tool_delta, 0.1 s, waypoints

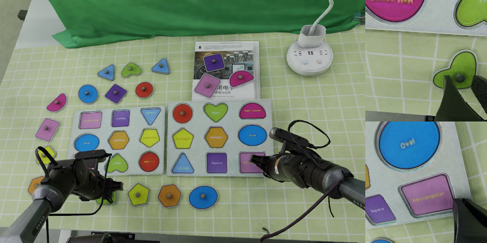R 138 815 217, -15 96 25, 91 23 -35, 5. L -317 806 161, -1 100 -1, 100 1 4, 31. Camera 837, -11 90 41, 99 12 0

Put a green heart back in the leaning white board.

R497505505498498501499 L499502511500501500496
